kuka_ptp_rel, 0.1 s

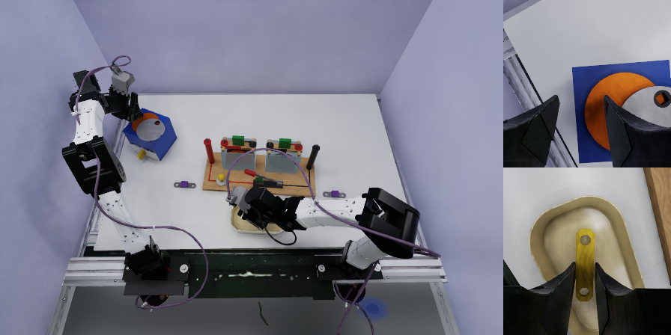R joints 63 88 41 -3 3 -4, 163 5 40, 32 55 -77, 90 -42 8, 19. L joints 23 126 115 -40 37 37, 536 435 159, 69 -36 -62, -47 -88 -1, 51. Camera -167 9 942, 50 -1 -86, 0 -100 0

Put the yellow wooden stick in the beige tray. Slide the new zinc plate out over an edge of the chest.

R: GRIP(8.8)
L: GRIP(50.5)
